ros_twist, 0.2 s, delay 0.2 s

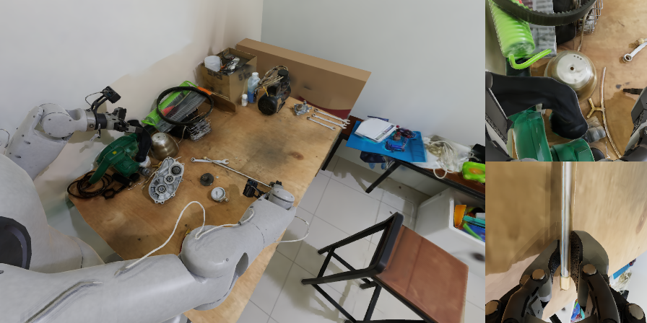R 622 -356 17, 62 30 -73, 74 10 67, 9. L 460 234 222, 81 -15 -56, -17 -99 1, 121. Camera 190 -482 770, 50 34 -79, 56 -83 0

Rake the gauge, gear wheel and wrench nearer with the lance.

right_twist: {linear: {x: -0.028, y: -0.019, z: 0.000}, angular: {x: 0.00, y: 0.00, z: 0.00}}
right_gripper: {position: 0.000}
left_twist: {linear: {x: 0.000, y: 0.000, z: 0.000}, angular: {x: 0.00, y: 0.00, z: 0.00}}
left_gripper: {position: 0.121}
